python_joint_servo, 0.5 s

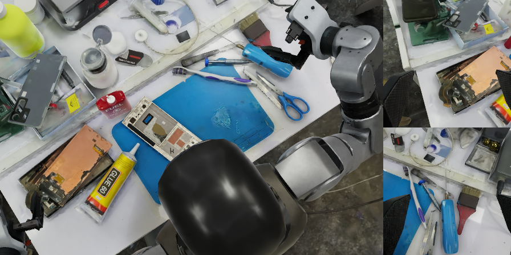R joints -2 -45 -48 -38 -1 78 82, 231 -279 178, 73 32 -61, 39 -92 -1, 82. L joints 0 48 51 -39 -2 80 -79, 233 285 174, 76 -28 -59, -34 -94 2, 82. Camera 36 41 1007, 15 -10 -98, -55 -83 0
right.servo_j([-0.028, -0.791, -0.843, -0.665, -0.022, 1.370, 1.425])
right.gripper.move(0.082)
left.servo_j([-0.005, 0.829, 0.891, -0.675, -0.028, 1.392, -1.373])
left.gripper.move(0.082)

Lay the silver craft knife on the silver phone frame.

right.servo_j([0.272, -0.816, -0.806, -0.566, 0.271, 1.145, 1.120])
